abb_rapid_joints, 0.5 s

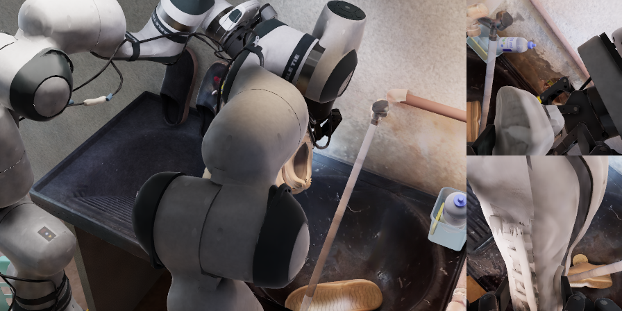R joints -1 -25 7 -127 15 107 -39, 439 -144 290, 7 21 -98, 65 -75 -11, 57. L joints -6 0 -5 -108 -64 98 48, 498 -90 368, -18 -87 -46, -61 -27 75, 87. Camera -465 -487 1085, 66 37 -65, 49 -87 0
T_ROB_R: MoveAbsJ [-0.6,-24.5,6.8,-127.1,14.6,107.1,-39.2], vmax, fine, tool0;
T_ROB_R: g_MoveTo 56.7;
T_ROB_L: MoveAbsJ [-6.1,-0.1,-5.3,-107.6,-63.6,97.6,47.8], vmax, fine, tool0;
T_ROB_L: g_MoveTo 86.9;

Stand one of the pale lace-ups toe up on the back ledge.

T_ROB_R: MoveAbsJ [-0.5,-24.8,6.4,-126.4,15.2,107.1,-40.0], vmax, fine, tool0;
T_ROB_R: g_MoveTo 16.3;
T_ROB_L: MoveAbsJ [-5.9,0.8,-5.1,-107.3,-62.5,97.2,49.9], vmax, fine, tool0;
T_ROB_L: g_MoveTo 88.7;
